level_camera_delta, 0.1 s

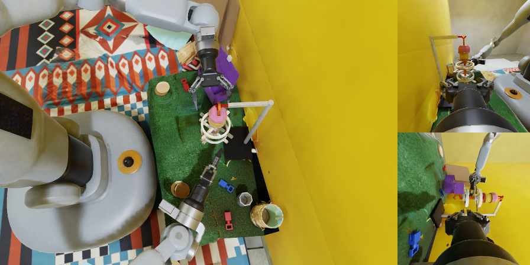R 69 696 192, 46 -2 89, 0 -100 -2, 11. L 45 664 322, 8 32 -94, -100 4 -7, 99. Camera 848, 0 94 35, 100 0 0

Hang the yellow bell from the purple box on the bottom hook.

R500500500500500500499 L501498501500500499503
